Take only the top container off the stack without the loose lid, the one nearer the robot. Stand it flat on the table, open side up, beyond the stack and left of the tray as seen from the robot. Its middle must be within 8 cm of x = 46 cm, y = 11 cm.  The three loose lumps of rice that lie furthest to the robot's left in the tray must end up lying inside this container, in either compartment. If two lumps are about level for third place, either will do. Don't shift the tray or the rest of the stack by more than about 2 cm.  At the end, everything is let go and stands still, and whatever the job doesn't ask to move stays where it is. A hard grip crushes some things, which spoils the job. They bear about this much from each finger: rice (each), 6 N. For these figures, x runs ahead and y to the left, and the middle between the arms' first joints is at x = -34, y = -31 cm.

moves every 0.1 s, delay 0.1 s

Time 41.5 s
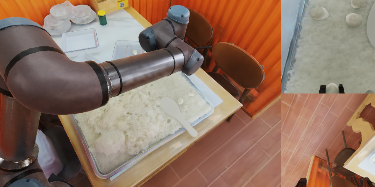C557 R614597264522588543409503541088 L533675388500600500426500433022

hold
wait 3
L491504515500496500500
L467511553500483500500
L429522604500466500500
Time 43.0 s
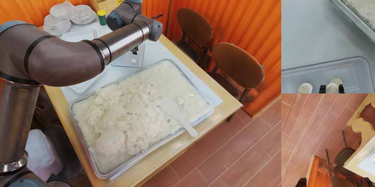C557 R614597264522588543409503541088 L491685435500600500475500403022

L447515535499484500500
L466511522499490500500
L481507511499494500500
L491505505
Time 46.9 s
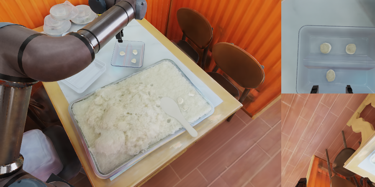C557 R614597264522588543409503541088 L474672446500600499493499400045

hold
hold
hold
hold
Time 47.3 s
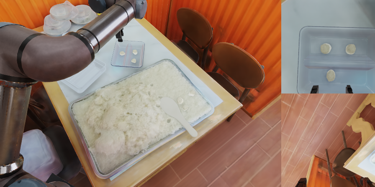C557 R614597264522588543409503541088 L474671446500600500493500400045

hold
hold
hold
hold
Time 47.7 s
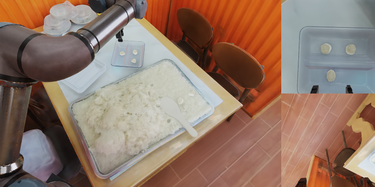C557 R614597264522588543409503541088 L474671446500600500493500400045

hold
hold
hold
hold
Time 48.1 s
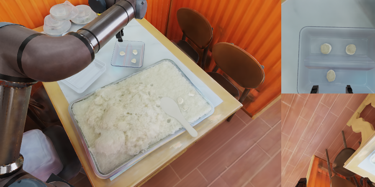C557 R614597264522588543409503541088 L474671446500600500493500400045

hold
hold
hold
hold
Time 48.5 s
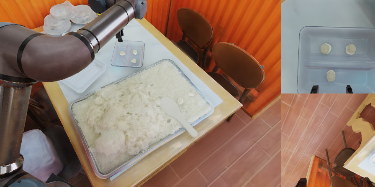C557 R614597264522588543409503541088 L474671446500600500493500400045

done
